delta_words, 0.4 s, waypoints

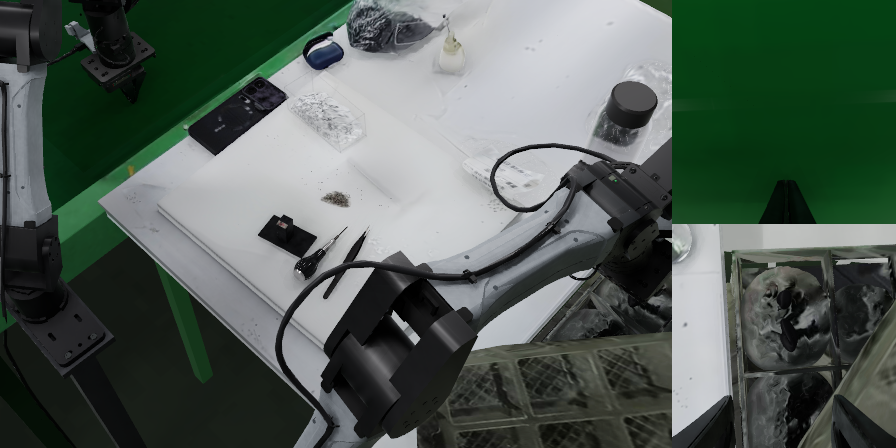R 342 797 487, 40 87 28, 67 -8 -74, 50. L -343 982 933, 0 100 0, 72 0 69, 1. Camera 960, 0 82 57, 100 0 0

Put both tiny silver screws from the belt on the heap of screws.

R down 1 tipaway 0 open 1 L up 16 near 2 tipnear 1 cw 1 close 1
